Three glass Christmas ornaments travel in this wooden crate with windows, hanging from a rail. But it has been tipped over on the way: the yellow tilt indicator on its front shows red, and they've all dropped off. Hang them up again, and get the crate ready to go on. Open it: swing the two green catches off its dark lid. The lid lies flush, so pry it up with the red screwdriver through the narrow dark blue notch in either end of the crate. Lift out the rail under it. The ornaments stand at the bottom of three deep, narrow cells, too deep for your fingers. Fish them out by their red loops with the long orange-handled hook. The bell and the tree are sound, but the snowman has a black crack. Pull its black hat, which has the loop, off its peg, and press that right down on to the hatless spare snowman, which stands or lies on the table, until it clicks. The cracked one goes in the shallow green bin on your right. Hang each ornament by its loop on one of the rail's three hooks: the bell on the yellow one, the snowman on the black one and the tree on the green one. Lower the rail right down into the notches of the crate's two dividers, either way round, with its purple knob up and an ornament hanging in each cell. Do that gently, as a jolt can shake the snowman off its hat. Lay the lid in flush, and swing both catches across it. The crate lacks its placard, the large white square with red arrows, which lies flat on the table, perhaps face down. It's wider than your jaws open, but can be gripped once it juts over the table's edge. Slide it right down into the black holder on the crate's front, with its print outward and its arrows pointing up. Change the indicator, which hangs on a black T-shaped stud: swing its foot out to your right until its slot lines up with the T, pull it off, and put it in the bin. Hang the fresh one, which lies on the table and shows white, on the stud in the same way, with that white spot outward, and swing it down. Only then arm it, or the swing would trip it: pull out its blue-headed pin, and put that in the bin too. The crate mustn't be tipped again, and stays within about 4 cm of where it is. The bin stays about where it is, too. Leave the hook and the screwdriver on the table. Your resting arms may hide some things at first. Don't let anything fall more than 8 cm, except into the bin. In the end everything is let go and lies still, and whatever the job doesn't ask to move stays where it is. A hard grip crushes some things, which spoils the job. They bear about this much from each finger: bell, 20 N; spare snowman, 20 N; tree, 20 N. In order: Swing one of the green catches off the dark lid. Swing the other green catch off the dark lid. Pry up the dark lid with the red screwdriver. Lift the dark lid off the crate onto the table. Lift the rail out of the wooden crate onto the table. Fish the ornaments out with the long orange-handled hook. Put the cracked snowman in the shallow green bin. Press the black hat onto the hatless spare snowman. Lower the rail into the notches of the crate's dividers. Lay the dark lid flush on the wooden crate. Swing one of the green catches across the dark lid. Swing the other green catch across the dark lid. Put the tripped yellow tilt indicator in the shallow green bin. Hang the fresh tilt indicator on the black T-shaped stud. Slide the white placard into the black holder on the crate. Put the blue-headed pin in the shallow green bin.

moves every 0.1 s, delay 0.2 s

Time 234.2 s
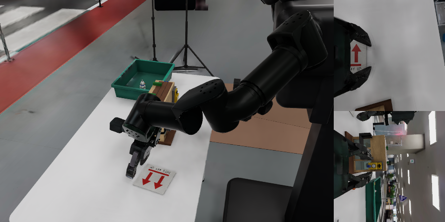C532 R521671554403493525525504597048e639641588 L470709472480598508538500592078e532604420

L520501487500492500500
L522502487500492499500
L522502488500492499500
L522502489499492499500
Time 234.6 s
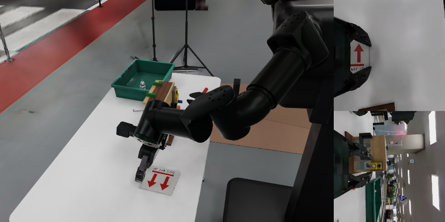C532 R521671554403493525525504597048e639641588 L478709467479598506527500596078e538604413

L522502490499492499500e518504484
L523501491500492500500e518503484
L524502491501491500500
L525502491500491499500
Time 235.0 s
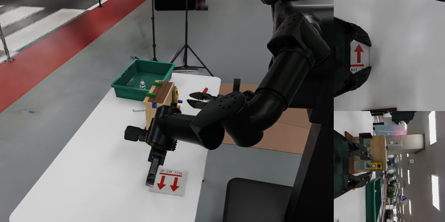C532 R521671554403493525525504597048e639641588 L486709463478598503513500599078e545604405

L524502492500492499500
L524502494500492499500
L525502493499491499500
L524501495500492499500
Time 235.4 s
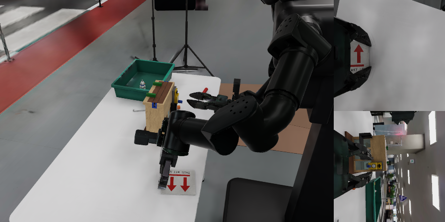C532 R521671554403493525525504597048e639641588 L494709460478598500502500600078e550603401

L524501496500493499500
L520501495500494499500
L519502497500494499500
L510496497499496499500
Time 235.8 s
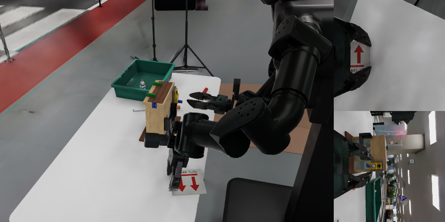C532 R521671554403493525525504597048e639641588 L502709458478598498490500599078e554602397

L505490500
L507477501
L514466502
L520463503
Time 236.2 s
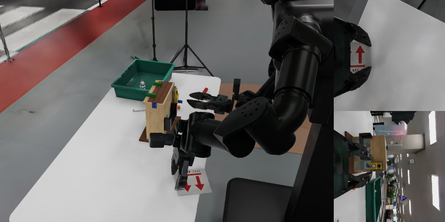C532 R521671554403493525525504597048e639641588 L505704458480598497487501599078e556599395

L523464503
L519474503
L513483502
L506493500
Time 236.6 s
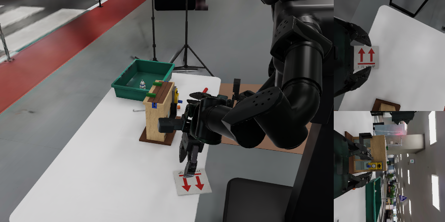C532 R521671554403493525525504597048e639641588 L513691459479598497487500599078e559591390

L502498499
hold
hold
hold
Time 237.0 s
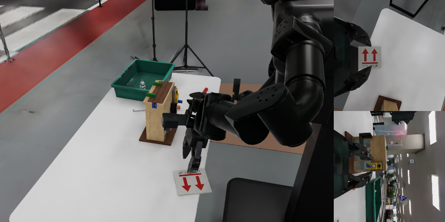C532 R521671554403493525525504597048e640640590 L515689459479598497488500599078e561587389

hold
R503501505501496499500 L504502498505500501500
R505503510503493497500 L506504497510499502500
R510505522507486494500 L513509489517496504492
R513506530509479493500 L518512487524495506492
R518505537511475491500 L525516478524495505486
R520502537512474490500 L527517478525495505490
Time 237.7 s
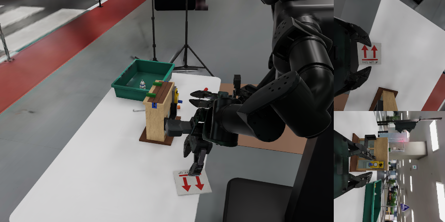C532 R524674560400499505505496600048e642631604 L516690459470593524485471595073e566578385

R522495533512473489494 L526518477526494505486
R523492530511473488494 L527520477526494505490
R526484523509473488491 L526520478526494505486
R530480519508473487494 L526521481527495504490
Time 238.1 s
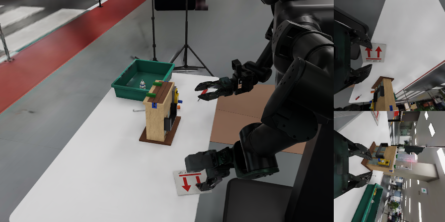C532 R534675572407518467464486592044e641605628 L524694454458571557485433573059e572573384

R532476511502477487492 L524520482527495505486
R531475507497483489494 L524520483526495506490
R524482503495490492494 L524520485526495506487
R518491503495495495500 L523520487525496505491
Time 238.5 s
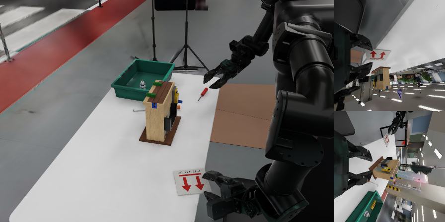C532 R547666576428534440434493575036e637581638 L531698448447537577489408537044e572590386

R510497500496498498500 L518517491518498503491
R503501502 L513513494511499502494
L506507497505499501500
L503504500
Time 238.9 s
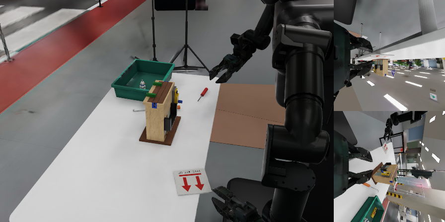C532 R551664577432534435431500572032e635574639 L538703444442510581495400508033e573609392

hold
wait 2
L497501504
L493502509
L490501513500500500492
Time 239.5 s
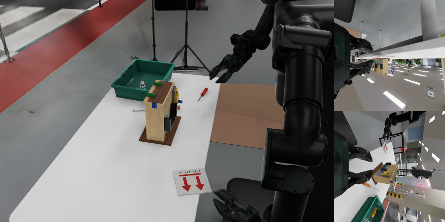C532 R551664577432534435431500572032e635574639 L538704444442509581494400507032e573612394

L490500514501500501492
L492499512501500501494
L494500510
L494500509
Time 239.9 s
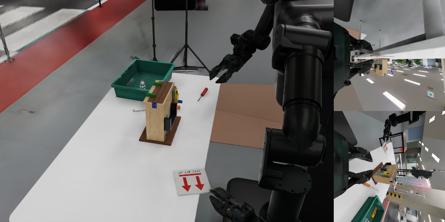C532 R551664577432534435431500572032e635574639 L535705448442509581494400507025e573612394

L496500506
L496500507
L495500507
L494500509
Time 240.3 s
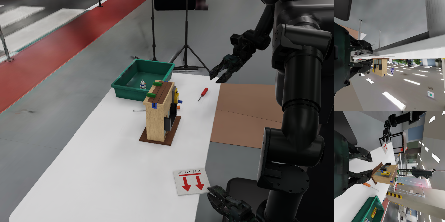C532 R551664577432534435431500572032e635574639 L534705450441509581494400507025e572613395

L496500507
L498499504
L499499502
L499499502
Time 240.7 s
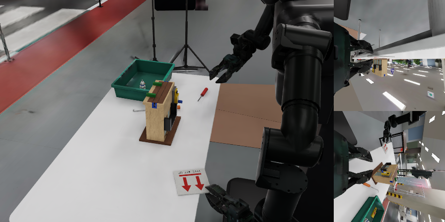C532 R551664577432534435431500572032e635574639 L533705452442509581494400507025e572613395

L499499502
L499500502
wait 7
L499500500500500500475
L500500500500500500475
L500500500500500500484
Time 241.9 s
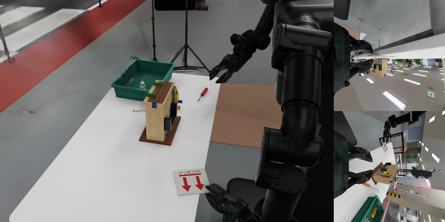C532 R551664577432534435431500572032e635574639 L532705452442509581494400507017e572613395

L501501500499500499494
L501501500499500499494
L501501499500500499494
L501502499
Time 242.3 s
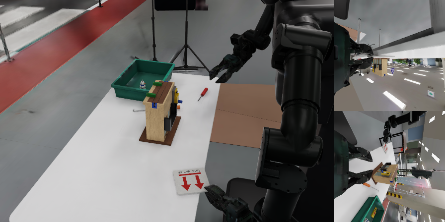C532 R551664577432534435431500572032e635574639 L532704452442508581495400507007e572613395

L501502499
L501502499
L501502499
L501502499
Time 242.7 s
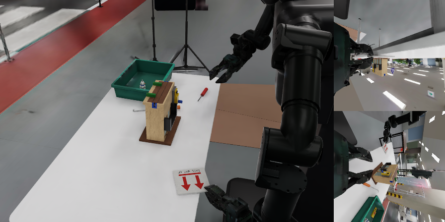C532 R551664577432534435431500572032e635574639 L532704452442509581494400507007e572611394

L501502499
L501501499
L501501499
L501501499
L501501499
L501501499
L501501499
L501501499
L501494499
L501486499
L500469503498502503494
L498457507497504505495
L491454519494512512495
L486459531490518519495
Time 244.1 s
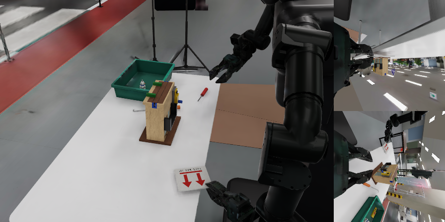C532 R551664577432534435431500572032e635574639 L533694454447512584498401513005e571602390

L480462535489519522495
L482463536489520521495
L481463535489520522495
L481463536490520522495
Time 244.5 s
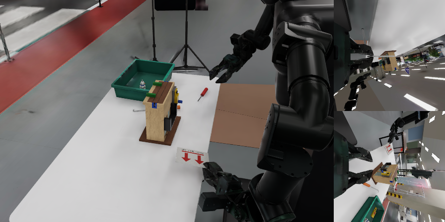C532 R551664577432534435431500572032e635574639 L529682467469518593530409528005e569590386

L482463536490520521495
L481462537489521521495
L481462537489521522495
L481461537489521522495
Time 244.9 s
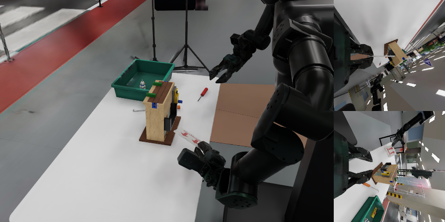C532 R551664577432534435431500572032e635574639 L525673479489530595558425530005e567583385

L483461537489521522495
L483460538489522522495
L484461540489522522495
L483460541490522522495
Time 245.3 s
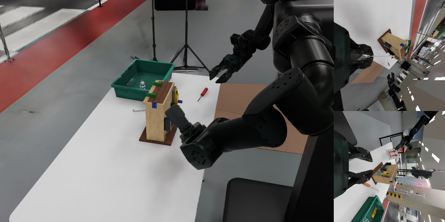C532 R551664577432534435431500572032e635574639 L520662491506548588584451521005e564580386

L484460541490522521495
L485460541489522521495
L486460541489523521495
L486460541490523521495e451518542
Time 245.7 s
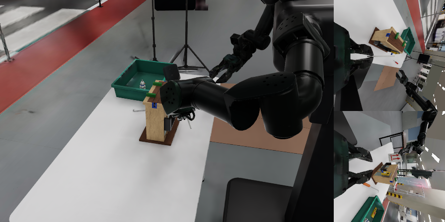C532 R551664577432534435431500572032e635574639 L514651505514567573598479501005e552585394

L480473535493517515495e460514540
L477486529497511509495
L478499516498505504495
L484502510
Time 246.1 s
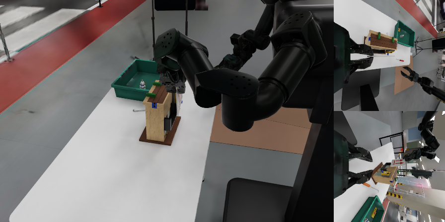C532 R551664577432534435431500572032e635574639 L504643518514579560598500478005e537591407

L493501504
L499499502
L502497502
L502497502
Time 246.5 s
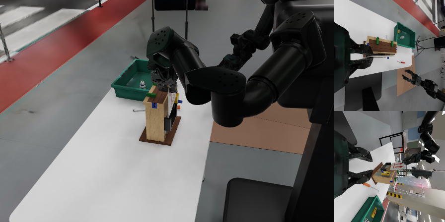C532 R551664577432534435431500572032e635574639 L501644519513579560598500478005e534592411

L502497502
L502497502
L502497502
L501497501
L500498501
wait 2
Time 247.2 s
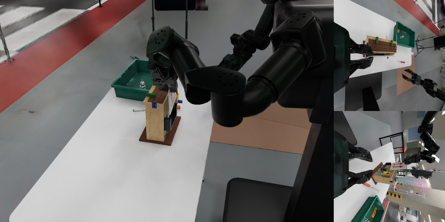C532 R551664577432534435431500572032e635574639 L502644519514579560597500477005e534592411

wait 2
L499505500502500500495
L498510500503500499495
L498515497
L500515497
L501513497
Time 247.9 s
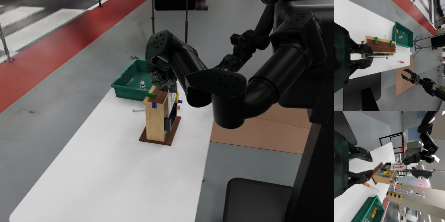C532 R551664577432534435431500572032e635574639 L501646520515577562597500476005e535593410

L500512497
L499508495
L499505493
L499503492
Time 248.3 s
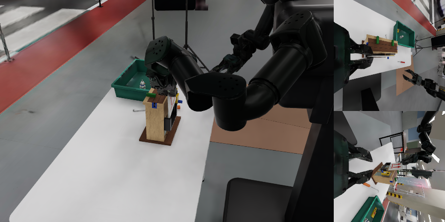C532 R551664577432534435431500572032e635574639 L501649519515577562597500476005e535594410

L499503492
L500503496498499500495
L501503500496499500495
L501504502495500501495
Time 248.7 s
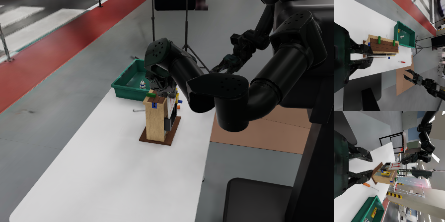C532 R551664577432534435431500572032e635574639 L501649518515577562597500477005e535594409

L501504503494500501495
L501504503494500501495
L501505502495500501495
L501506502495500501495
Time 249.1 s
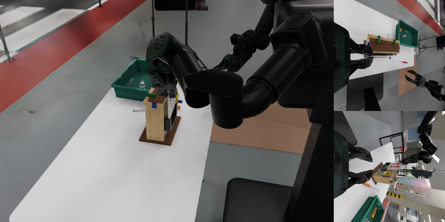C532 R551664577432534435431500572032e635574639 L501650519514582556597500477005e533594413

L501507503495499501495
L501506501496499501495
L500506501
L500507501498500500495
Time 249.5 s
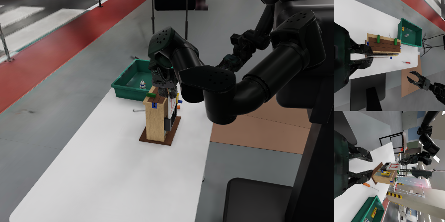C532 R551664577432534435431500572032e635574639 L502652521512585551597500477005e530594417

L500506501
L500503500
hold
L499502499
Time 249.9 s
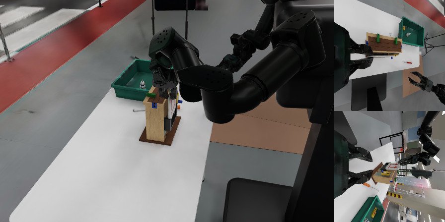C532 R551664577432534435431500572032e635574639 L502653521513586550597499477005e529594418

L499502499
L500501499
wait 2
L500504499
L500507499
L500509499
L500510499
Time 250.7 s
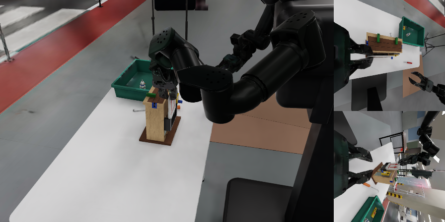C532 R551664577432534435431500572032e635574639 L502654521512586550597499477005e530594418

L500509499
L500509499
L500509499
L500507499
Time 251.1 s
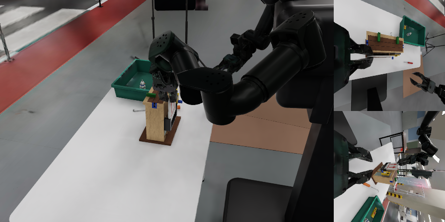C532 R551664577432534435431500572032e635574639 L502657521512586550597499477005e530595418

L500504499
L500503499
L500503499
L499502499
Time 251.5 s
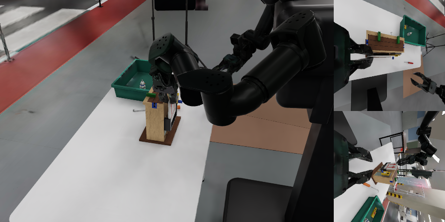C532 R551664577432534435431500572032e635574639 L502658521513586550597499477005e530596418

L499502499
L499502499
L499502499
L499502499
L499502499
L499502499
L499502499
L499502499
L499502499
L499502499499500500514
L499502499499500500507
L499502499499499501505
L496501499
L496501499
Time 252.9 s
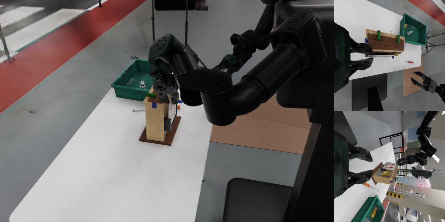C532 R551664577432534435431500572032e635574639 L503659521513586549597499476010e530596418

L496501499
L496501499
L496501499
L496501499
L496501499
L496501499
L496501499
L496501499
L496501499
L496501499
L496501499
L496501499
L496501499
L496501499
R496501496498505498500 L496493497
R492503493496509497500 L495486495
R486505483491516494500 L495474493
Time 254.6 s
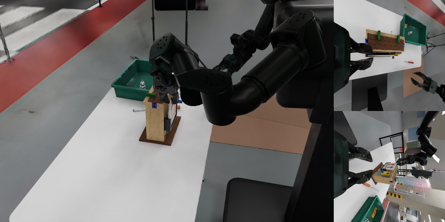C532 R550664578430534437433501574032e636576639 L502658521513586549597499477010e530595418

R480508478487523492500 L498467492
R479507471484525491500 L497470493
R478508471484527491500 L498476495
R476507470484527491500 L500487497
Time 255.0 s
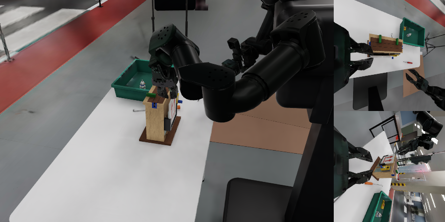C532 R542667572417534456460519590032e638585637 L500648518512586549597499478011e530591416

R476506469483527491500 L500494499
R475504471484526492500 L502498500
R475504471485525493500 L502498500
R481502478489518496500 L502498500
